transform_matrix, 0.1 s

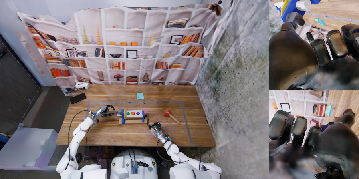R 482 -181 98, 87 3 -50, -29 -79 -55, 91, tips 31 -115 241, 30 -226 240, 36 -146 143, 59 -145 137, 72 -151 119. L 565 199 161, -2 -88 -48, 100 1 -6, 31, tips -44 153 224, -44 196 223, -21 159 126, 2 160 127, 18 171 111. Camera -65 37 1289, 62 -3 -78, -2 -100 2
right matrix: 0.407 -0.291 0.866 0.482 -0.618 -0.785 0.027 -0.181 0.672 -0.547 -0.499 0.098; gripper: 0.091; thumb: 0.031 -0.115 0.241; index: 0.030 -0.226 0.240; middle: 0.036 -0.146 0.143; ring: 0.059 -0.145 0.137; little: 0.072 -0.151 0.119
left matrix: -0.054 0.998 -0.017 0.565 0.479 0.011 -0.878 0.199 -0.876 -0.056 -0.479 0.161; gripper: 0.031; thumb: -0.044 0.153 0.224; index: -0.044 0.196 0.223; middle: -0.021 0.159 0.126; ring: 0.002 0.160 0.127; little: 0.018 0.171 0.111

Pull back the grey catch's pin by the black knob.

right matrix: 0.406 -0.186 0.895 0.490 -0.495 -0.868 0.044 -0.167 0.768 -0.461 -0.445 0.092; gripper: 0.094
left matrix: -0.054 0.998 -0.020 0.565 0.478 0.008 -0.878 0.199 -0.877 -0.056 -0.478 0.161; gripper: 0.032
